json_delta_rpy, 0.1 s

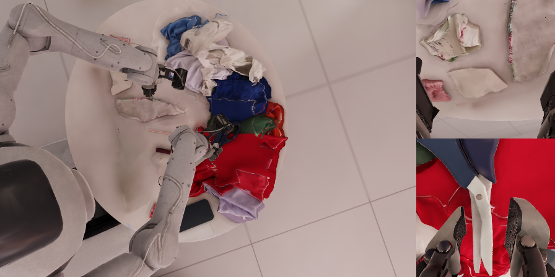R 483 7 98, 30 -10 -95, 31 -93 20, 38. L 369 291 130, 0 0 -100, -52 -86 0, 100. Camera 440 -58 1575, 3 7 -100, 93 -36 0

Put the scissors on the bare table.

{"right": {"position": {"x": 0.0, "y": 0.1, "z": -6.7}, "rotation": {"roll": -0.3, "pitch": 0.0, "yaw": 0.2}, "grip": 0.29}}
